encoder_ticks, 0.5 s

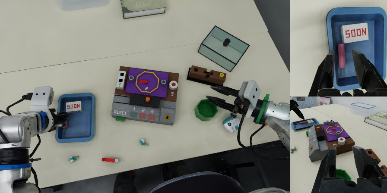R joints 10 -69 -1 -10 57 -5 42, 273 -190 125, 64 73 -26, 75 -66 1, 23. L joints -53 62 -31 22 -60 73 -18, 336 250 40, 34 -21 -92, -25 -96 13, 26. Camera 104 41 686, 34 -8 -94, -23 -97 0
2165,1265,2038,1935,2695,1993,2520,23,1440,2759,1692,2299,1363,2876,1845,26

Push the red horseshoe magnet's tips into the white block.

2165,1265,2038,1935,2695,1993,2520,24,1404,2821,1691,2256,1350,2904,1774,27
